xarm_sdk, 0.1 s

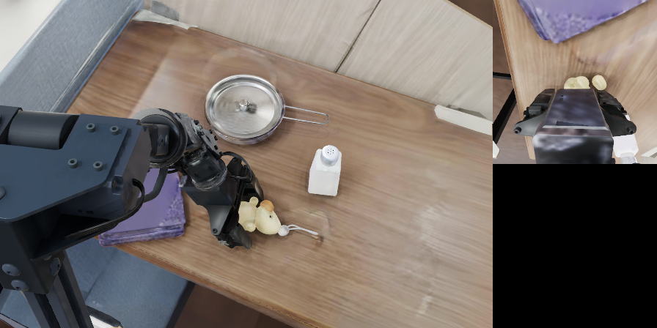R 248 -6 21, 6 -39 -92, 98 19 -1, 55. Camera -4 -120 617, 46 21 -86, 41 -91 0
arm.set_servo_cartesian([248.3, -5.8, 21.4, -179.4, 23.0, 101.1])
arm.set_gripper_position(833)

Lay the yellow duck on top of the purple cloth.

arm.set_servo_cartesian([248.3, -5.8, 21.3, -179.4, 23.0, 101.2])
arm.set_gripper_position(850)
